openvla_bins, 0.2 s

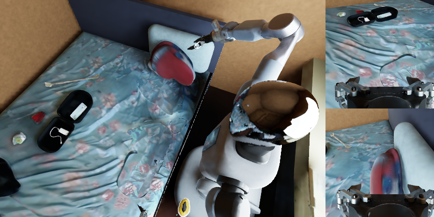R 195 -441 1297, -69 7 72, 50 -66 55, 102. L -167 502 896, -47 -21 85, 79 -54 30, 103. Camera 1266, 0 -49 -87

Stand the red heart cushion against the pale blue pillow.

128 129 129 128 128 128 255 128 128 128 128 128 128 255
